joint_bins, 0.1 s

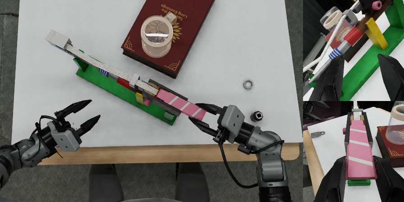R joints 9 -33 -4 -13 23 12 58, 239 -120 165, 48 84 -27, 86 -51 -6, 31. L joints -45 69 -102 23 -15 -60 24, 259 127 140, 54 -81 -21, -74 -35 -57, 41. Camera 125 -11 952, 18 -1 -98, -4 -100 0

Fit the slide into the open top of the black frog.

127 128 129 128 128 129 127 0 128 128 128 128 128 128 128 130
